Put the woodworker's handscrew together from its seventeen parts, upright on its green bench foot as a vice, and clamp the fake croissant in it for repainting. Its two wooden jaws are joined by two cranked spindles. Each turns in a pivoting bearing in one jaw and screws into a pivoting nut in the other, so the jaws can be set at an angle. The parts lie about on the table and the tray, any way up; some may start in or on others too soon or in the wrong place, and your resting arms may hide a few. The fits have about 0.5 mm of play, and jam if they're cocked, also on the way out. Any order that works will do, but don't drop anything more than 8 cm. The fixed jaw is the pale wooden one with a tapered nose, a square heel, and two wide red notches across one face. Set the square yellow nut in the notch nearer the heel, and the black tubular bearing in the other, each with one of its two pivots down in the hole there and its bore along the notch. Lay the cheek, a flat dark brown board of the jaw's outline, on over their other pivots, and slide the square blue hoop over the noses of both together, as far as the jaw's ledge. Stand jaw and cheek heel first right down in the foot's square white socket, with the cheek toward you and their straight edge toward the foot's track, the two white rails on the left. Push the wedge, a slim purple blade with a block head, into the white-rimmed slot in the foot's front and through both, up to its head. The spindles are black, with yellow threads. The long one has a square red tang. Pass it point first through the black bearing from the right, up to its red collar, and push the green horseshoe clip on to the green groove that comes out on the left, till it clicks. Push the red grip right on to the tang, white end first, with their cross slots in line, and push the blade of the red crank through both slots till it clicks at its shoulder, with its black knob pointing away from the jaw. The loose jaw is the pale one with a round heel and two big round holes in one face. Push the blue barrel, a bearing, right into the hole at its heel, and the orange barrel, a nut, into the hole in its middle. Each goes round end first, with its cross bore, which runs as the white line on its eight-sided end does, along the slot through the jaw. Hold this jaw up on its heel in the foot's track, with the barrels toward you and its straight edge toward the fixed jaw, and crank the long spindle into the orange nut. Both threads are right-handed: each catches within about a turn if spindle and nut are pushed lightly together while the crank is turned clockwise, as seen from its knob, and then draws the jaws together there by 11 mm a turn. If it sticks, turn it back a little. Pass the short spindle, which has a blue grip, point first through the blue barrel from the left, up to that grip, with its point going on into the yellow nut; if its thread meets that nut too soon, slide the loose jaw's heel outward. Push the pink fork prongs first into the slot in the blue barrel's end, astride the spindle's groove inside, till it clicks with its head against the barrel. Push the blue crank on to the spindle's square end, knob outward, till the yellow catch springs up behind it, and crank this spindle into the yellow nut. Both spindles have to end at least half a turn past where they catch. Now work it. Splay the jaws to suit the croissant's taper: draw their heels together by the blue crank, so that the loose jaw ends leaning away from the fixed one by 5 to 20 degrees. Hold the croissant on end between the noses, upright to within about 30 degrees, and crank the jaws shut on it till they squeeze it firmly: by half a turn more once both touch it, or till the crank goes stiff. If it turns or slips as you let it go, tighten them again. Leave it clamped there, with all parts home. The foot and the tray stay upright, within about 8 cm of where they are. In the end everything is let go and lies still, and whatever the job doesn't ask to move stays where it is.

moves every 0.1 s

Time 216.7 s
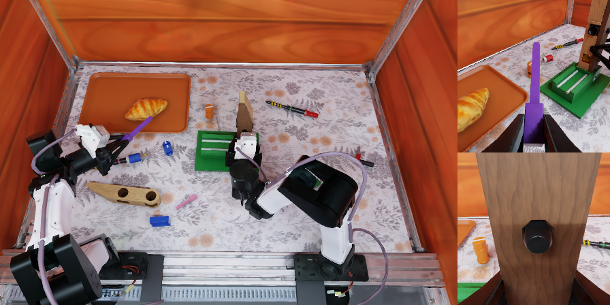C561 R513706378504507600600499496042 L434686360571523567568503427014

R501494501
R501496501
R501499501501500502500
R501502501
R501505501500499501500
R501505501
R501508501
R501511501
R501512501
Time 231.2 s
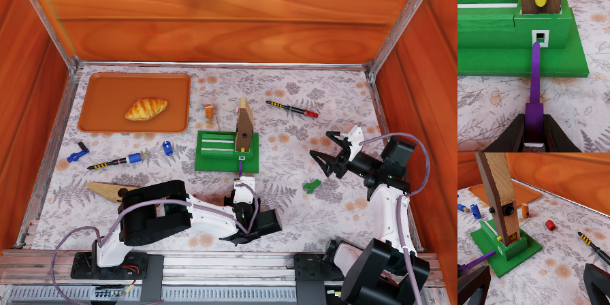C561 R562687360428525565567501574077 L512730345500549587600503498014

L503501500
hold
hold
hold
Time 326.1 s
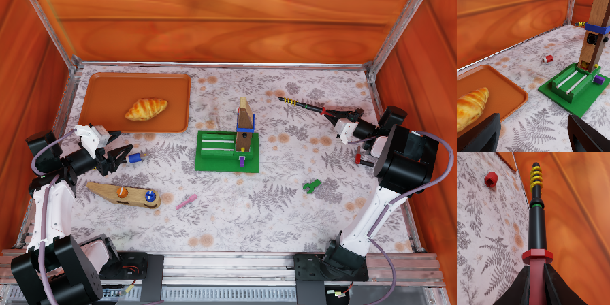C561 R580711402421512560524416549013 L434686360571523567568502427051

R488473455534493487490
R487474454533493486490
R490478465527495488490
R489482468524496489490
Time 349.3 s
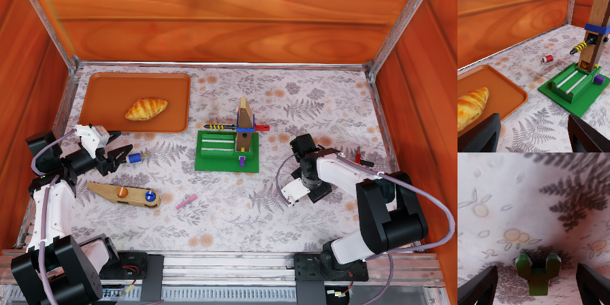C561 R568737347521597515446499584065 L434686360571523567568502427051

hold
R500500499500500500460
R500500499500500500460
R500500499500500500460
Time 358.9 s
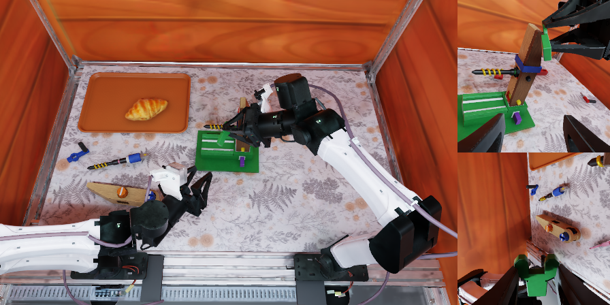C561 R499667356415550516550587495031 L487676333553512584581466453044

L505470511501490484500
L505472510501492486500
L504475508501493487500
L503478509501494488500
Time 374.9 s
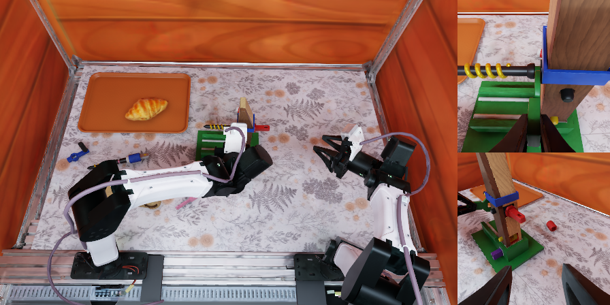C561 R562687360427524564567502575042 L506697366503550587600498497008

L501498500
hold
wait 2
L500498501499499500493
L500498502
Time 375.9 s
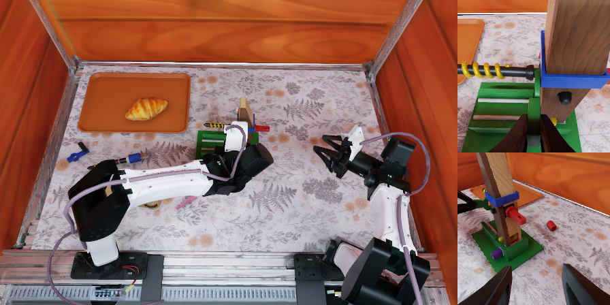C561 R562687360427524564567502575042 L507696366504551586600498497008

hold
hold
hold
hold
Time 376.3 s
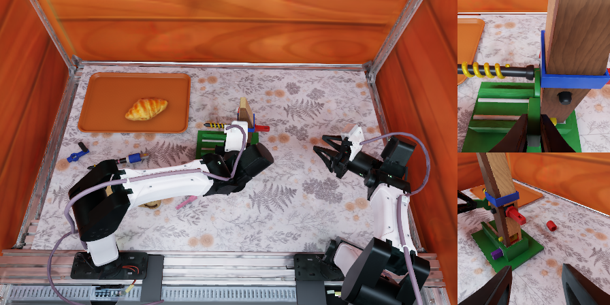C561 R562687360427524564567502575042 L507696366503551586600498497008

hold
hold
hold
L500502503499499502493
L500502506499499503493
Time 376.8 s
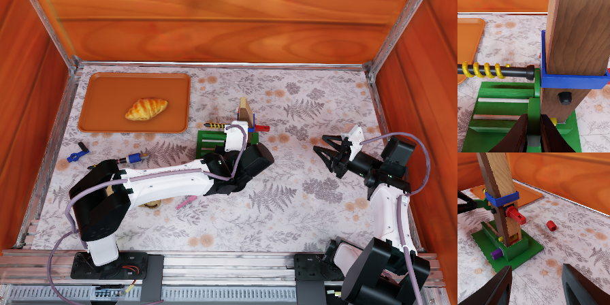C561 R562687360427524564567502575042 L507697367502551586600499498008

L500503509499499504493
L500500506
hold
L500500497500502502493
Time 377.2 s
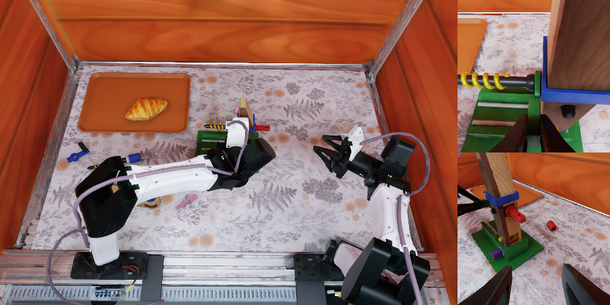C561 R562687360427524564567502575042 L507697370500551586600499500009

L500500497500502502493
L500500497500502502493
L500500497500502502493
L500500497
L500500498
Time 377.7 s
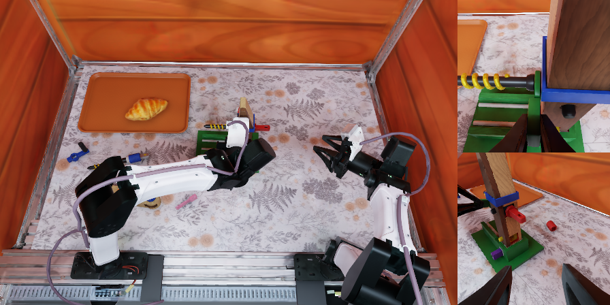C561 R562687360427524564567502575042 L507697370500551586600501499009

L499500498
L499500498
hold
L498500499
L498500499
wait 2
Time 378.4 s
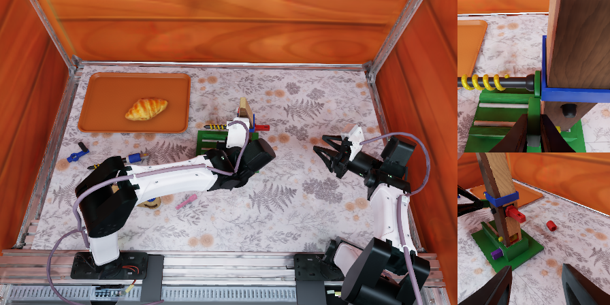C561 R562687360427524564567502575042 L507697370500551586600501499008

hold
hold
hold
L498500501498501499493
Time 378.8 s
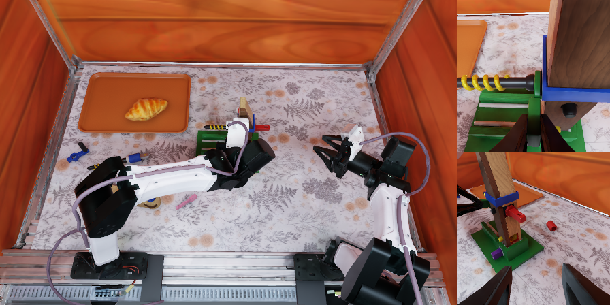C561 R562687360427524564567502575042 L506697370500551586600501499008

L499500503496501498493
L500501505496501498493
L501502508497501498493
L501502508497501498493
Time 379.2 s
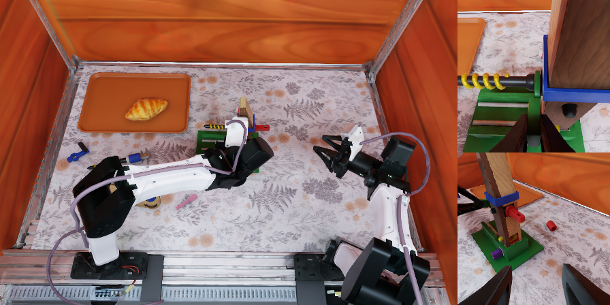C561 R562687360427524564567502575042 L506697370502552585600500498008

L502503509
L502503511
L502504510
L502503509
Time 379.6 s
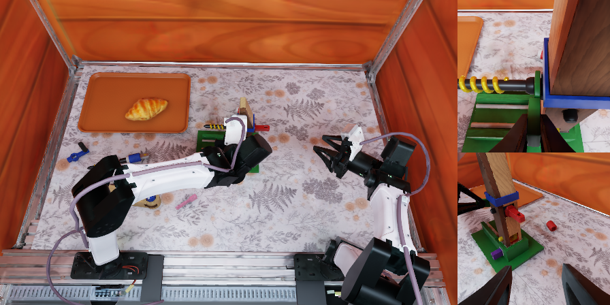C561 R562687360427524564567502575042 L506697371503553584600499497008

L502503507
L502503506
L502502506
L502503506
L502502505
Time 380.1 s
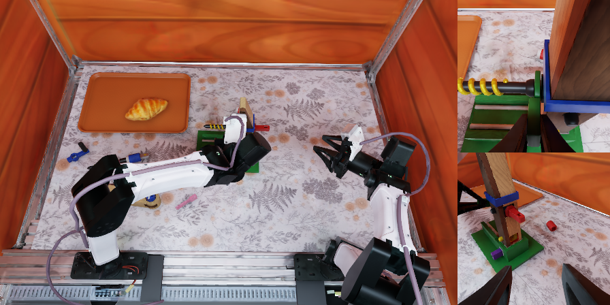C561 R562687360427524564567502575042 L506698372504554584600498497008

L502502504
L502502502
L502502502
L502502502
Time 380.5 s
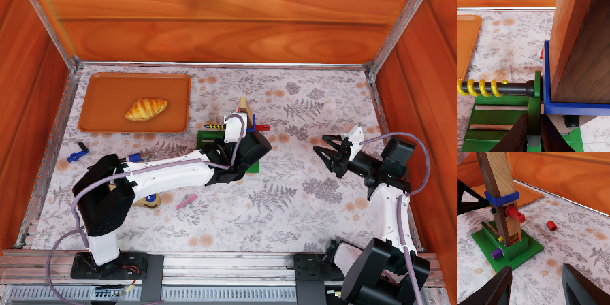C561 R562687360427524564567502575042 L506698372503555584600498497008

L502502502
L502501502
L502502502501500500514
L502502502501500500509
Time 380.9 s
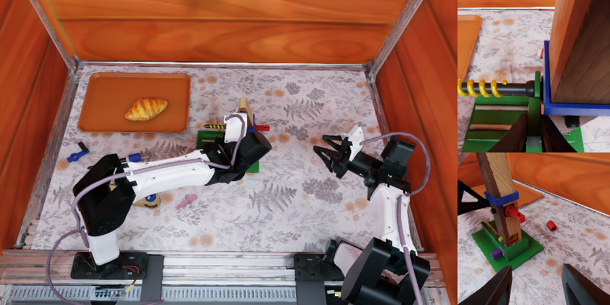C561 R562687360427524564567502575042 L506698372503555583600499497014

L502501502501500500506
L502498501
L502496501
L502495501
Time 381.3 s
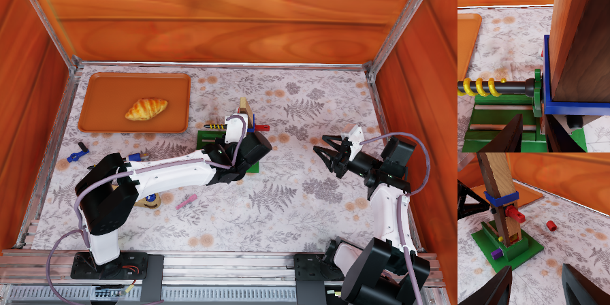C561 R562687360427524564567502575042 L506699373503555583600500497017

L502496501
L501496501
L501496500
L501496501
L501496501
L501496500
L501496500
L501496501
L501496501
L501496500
L501496500
L501497501
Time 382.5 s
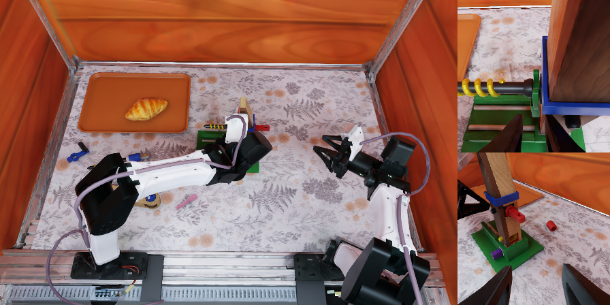C561 R562687360427524564567502575042 L507699373503555583600500496017

L500497501
L499498500
L499498501
R497504506500499499519 L499498496
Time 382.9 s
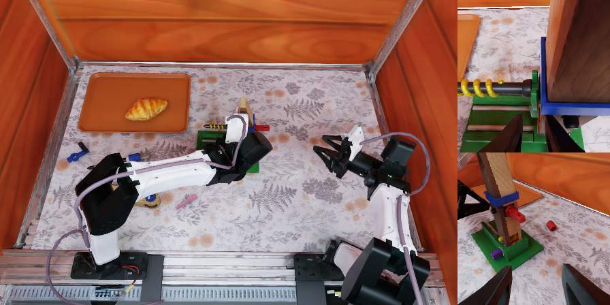C561 R562687360427524564567502575042 L507699373503555584600499496017

R493508512500498499519 L498498492
R487515523499496497510 L495497483
R482521531498495497500 L491496476
R483521533498495496500 L489496472
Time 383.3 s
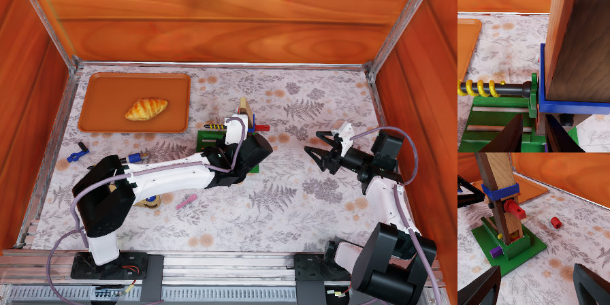C561 R558693364425528559563504578060 L507696371504551586600496497017

R485517537500496495500 L481499470498502502500
R485512541502496494500 L473505472497504505500
R483510545504495494500 L467507473497505506500
R488505534504497496500 L477506480497505506500
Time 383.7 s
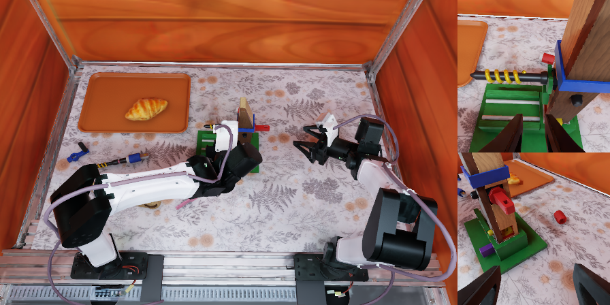C561 R553700373423533554558505581060 L502693365507549587600493496017

R487507534504496496500 L473506484498509506500
R485509536503496496500 L466509487499513506500
R480513543502494495500 L456511488500516507500
R485510532502495496500 L471508492499514505500
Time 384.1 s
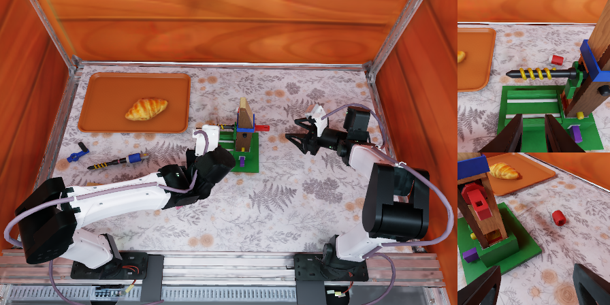C561 R548704382421537550555505584060 L491691362512545589599493490017

R486510531503495496500 L476506494499517504500
R484512532503494495500 L476510493499520505500
R479518538502493495500 L465515491499522506500
R482517529501494496500 L476512491499520505500
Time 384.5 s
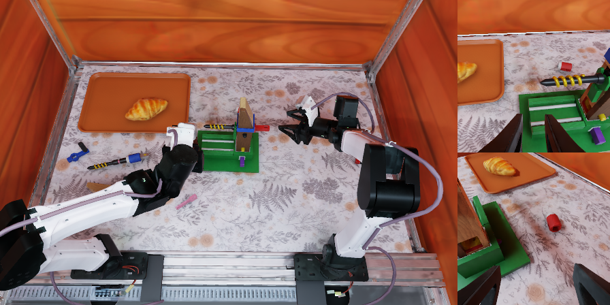C561 R543709392420539545550502586060 L476688363520539590598493481017

R482520527500494495500 L484511489499522505500
R481521529499494495500 L485513489499524505500
R477524535499492495500 L476517488499524505500
R481522523498494496500 L487516487497521505500
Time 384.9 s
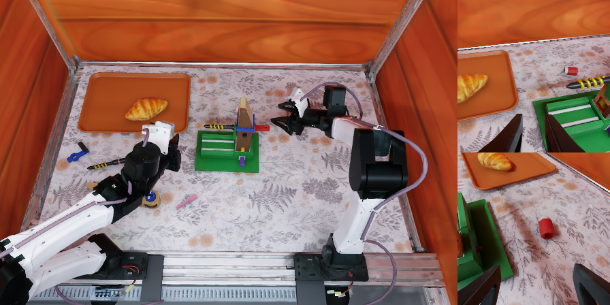C561 R539713402419542541546500589060 L464686365528533590596495472017

R481525521497494496500 L495515485497523504500
R480526523496494495500 L495517484496525504500
R476529531497492495500 L486520484496524503500
R471533528496493495500 L482518483497525503500
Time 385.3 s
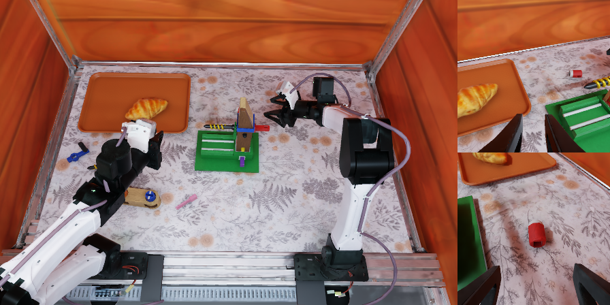C561 R533718411419545537541499591060 L454683365535528589593499464017

R468536523495493495500 L486520481497529502500
R474531514495495496500 L497522479495528502500
R479525508496496497500 L499522477495530501500
R484521503497498498500 L500519476495531499500
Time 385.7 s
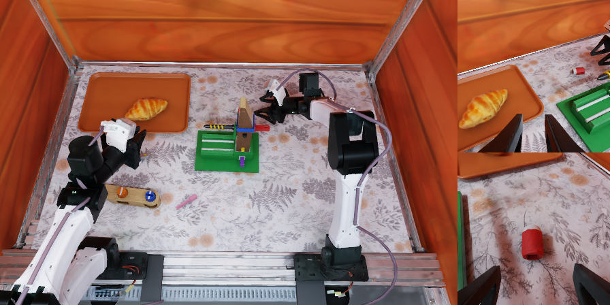C561 R527724416419549532537500593060 L443682366544524586588505453017

R487517504 L497520478494527498500
R489515503 L502518478493527497500
R490513503 L508515478493526495500
R492511503 L508509479494524494500
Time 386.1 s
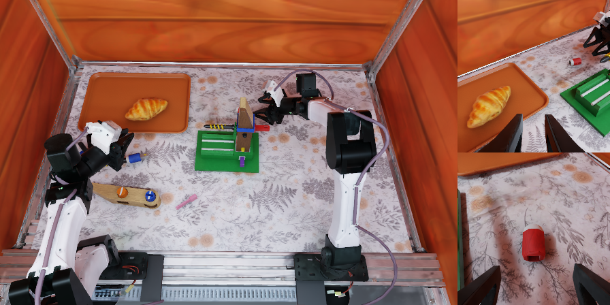C561 R526725416419550532537500593060 L436685365553525581583508444017

R493510503 L507506480494521494500
R493511503 L510504481494519493500
R493511503 L511505482493517493500
R493510501 L510508482492516492500
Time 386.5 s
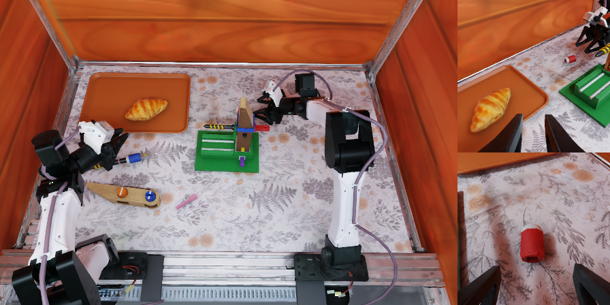C561 R525727417419550531536501593060 L432685365559524577577511437017

R495506500 L509508482492515491500
R498500501 L508507482492514490500
R500497502 L510506482492513490500
R501498502 L512504483492512490500
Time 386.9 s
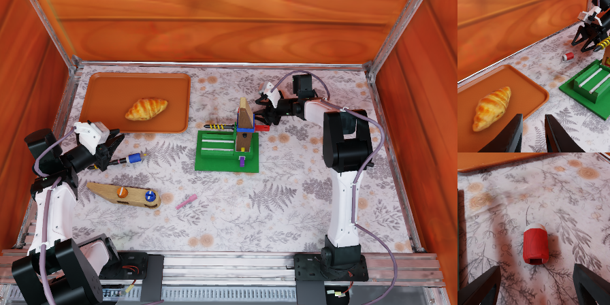C561 R524728417419550530536501593060 L430685364562525575574513434017

R501499501 L515504483491511490500
L515505484491510489500
L515505484490510489500
L514505485490509488500
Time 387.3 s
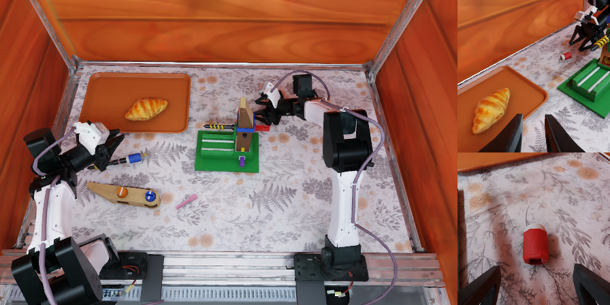C561 R524728417419550530536501593060 L430685364564524573572514432017

L514505485490509488500
L513505485491508489500
L512504487492506491500
L509503489493505493500
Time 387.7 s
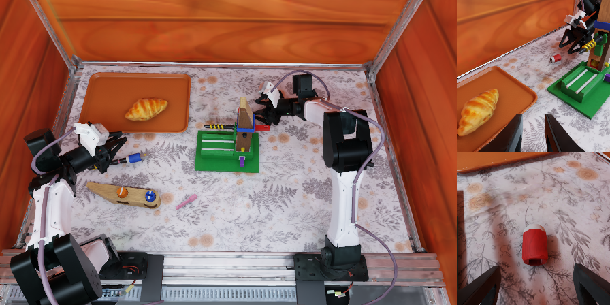C561 R523728417419550530536501593060 L432686362568524570570508429017

L507503492494503495500
L505503494495502496500
L502504497497501498500
L501503498
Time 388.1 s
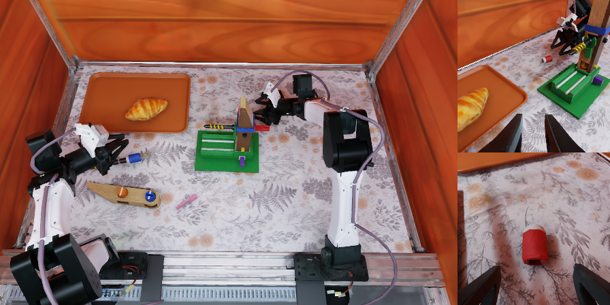C561 R523728417419550531536501593060 L434686360571523566568501427017

L500502500
hold
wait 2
R494503501
R489506503
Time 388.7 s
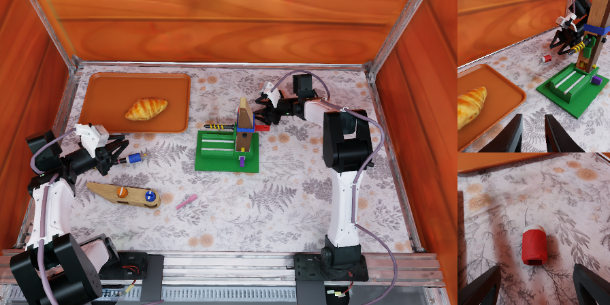C561 R523728417419550531536501593060 L434686360571524566568501426017

R483511505
R478513506
R479512506
R482508506
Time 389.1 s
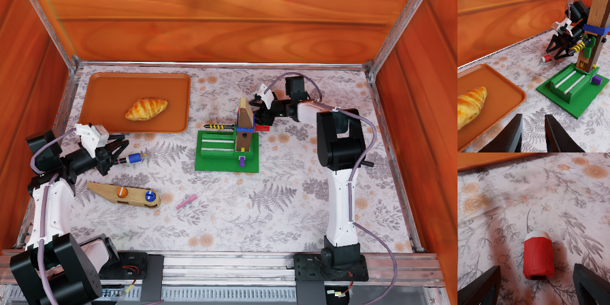C561 R518732418419550530535502593060 L434686360571524566568501426017

R487505507
R489504507
R489505506
R490504505
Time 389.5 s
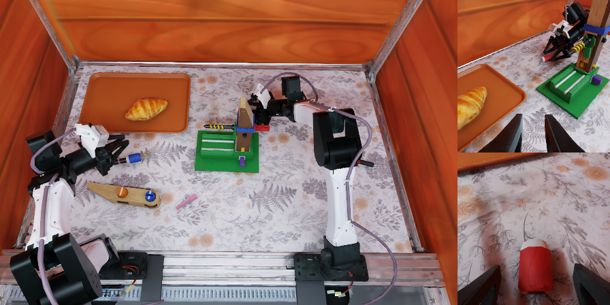C561 R516733420419550530536502593060 L434686360571524566568501426017

R489505504
R489505504
R489505504
R491504503
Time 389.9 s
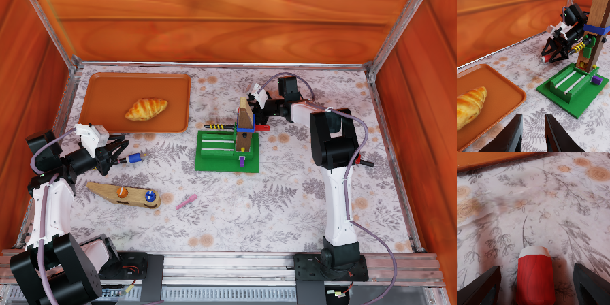C561 R514735420419550530536502593060 L434686360571524566568501426017

R494502502
R496501502
R496500502
R496500502
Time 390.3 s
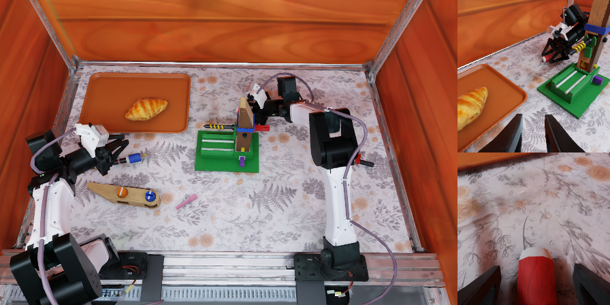C561 R513735421419550530536502593060 L434686360571524566568501427017

R496500502
R496501501
R497502500
R498502499
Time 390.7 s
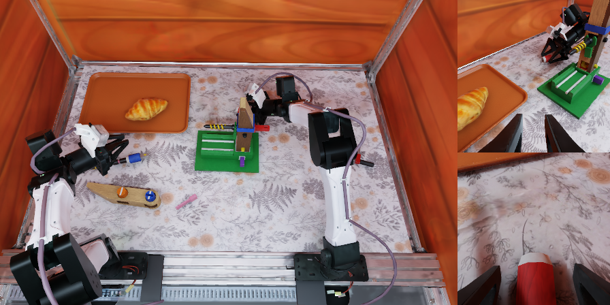C561 R512735421419550531536501593060 L434686360571524566568501427017

hold
hold
hold
R501500500500500500460
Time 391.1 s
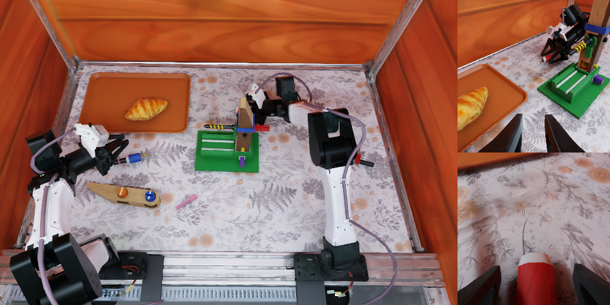C561 R512735421419550531536501593060 L434686360571524566568501427017

R501500500500500500460
R501500500500500500460
R501500500500500500474
R500500500500500500474
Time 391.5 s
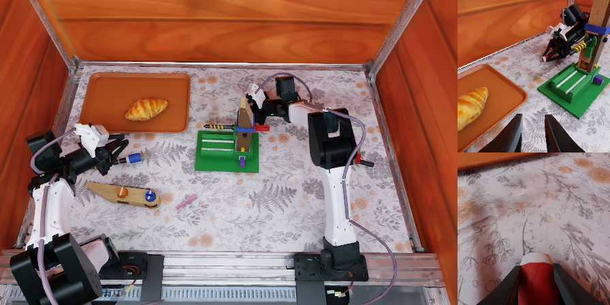C561 R512735421419550531536501593026 L434686360571524566568501427017

R501500500500500500474
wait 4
R501495500
R500491499
R501479499
R501468499
R510459495503499499490
R519450493507498499490
R531448489514497498490
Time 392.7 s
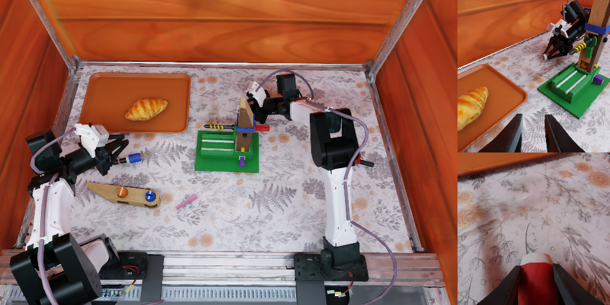C561 R514730420420551531536500593026 L434686360571524566568501427017

R541455484517497497490
R544468481517496497490
R542474480519494497490
R539473480522493497490
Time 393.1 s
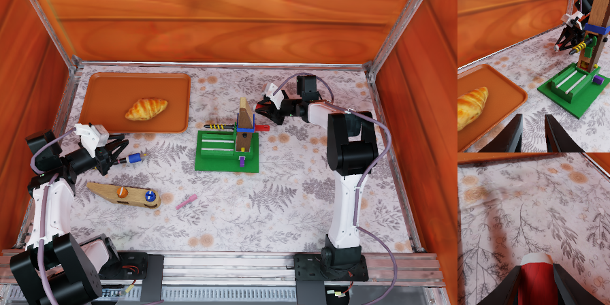C561 R528726416422551537536488593026 L434686360571524566568501427017

R536469480524492497490
R534463479528491496490
R531460478532490496490
R521460475533490495490
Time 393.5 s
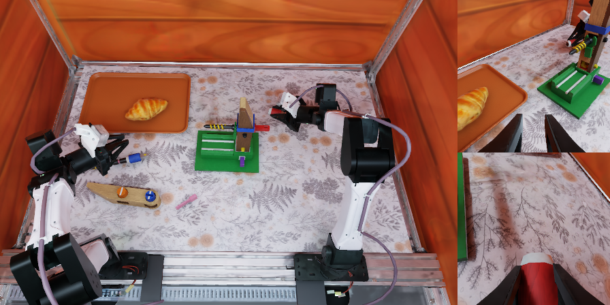C561 R540723410423547543531469590026 L434686360571524566568501427017

R511462473534490495490
R504462474535490495490
R503462474535490495490
R503462476536490494490
